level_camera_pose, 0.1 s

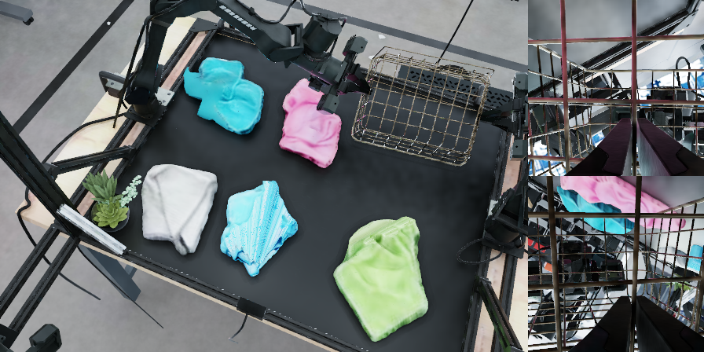R 491 830 644, -92 32 24, -8 44 -89, 3. L 242 831 723, 87 45 -22, 43 -45 78, 3. Camera 991, 0 86 51, 100 0 0
R623707411408532524492544411003 L561708431587545478543455578003

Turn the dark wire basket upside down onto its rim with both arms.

R627714411409537520486517402000 L565713431583548473541480589000
